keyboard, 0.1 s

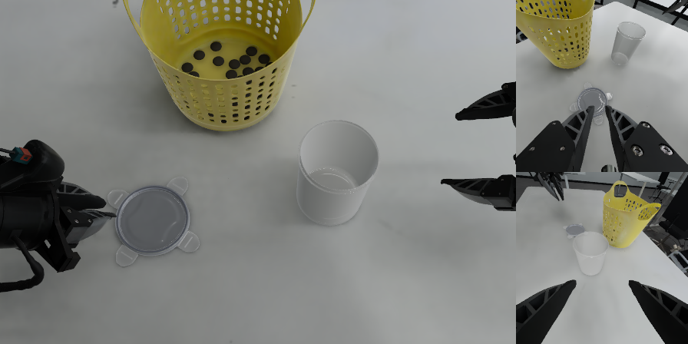R 233 641 325, -68 67 28, 28 -11 95, 82. L -182 665 261, 55 78 30, 60 -12 -79, 18. Camera 809, 0 91 42, 100 0 0

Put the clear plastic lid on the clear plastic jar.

R> a1 r3 w4 q1 l1 L> d3 f3 e1 j1 x1
